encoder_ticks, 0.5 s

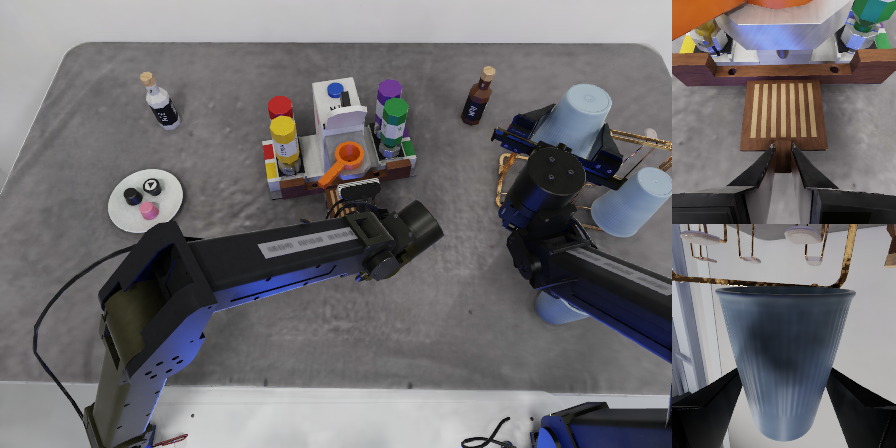R joints 15 83 38 48 49 176, 416 -327 243, 84 -55 -2, 55 83 -6, 68. L joints -57 121 87 -37 -41 -62, 343 -25 62, 66 14 -73, 22 -98 0, 14. Camera -1 -3 726, 46 2 -89, 2 -100 -1
2222,2998,2481,2592,2607,4054,68,1394,3421,3042,1630,1582,1338,14

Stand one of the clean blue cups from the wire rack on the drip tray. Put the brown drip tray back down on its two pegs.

2222,2998,2481,2592,2607,4054,27,1424,3438,3060,1658,1593,1383,0
